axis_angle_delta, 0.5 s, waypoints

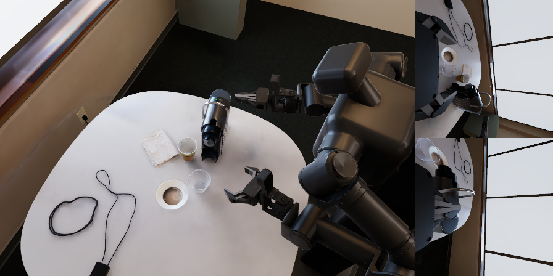R 418 -98 305, 93 33 -16, 34 -94 0, 0. L 254 232 301, 96 -13 -26, -14 -99 -2, 107. Camera 57 726 1333, 29 -47 -83, -84 -54 2

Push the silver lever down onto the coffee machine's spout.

right position: 2.7 2.7 0.3; rotation: 0.21 -0.69 0.69 1.2
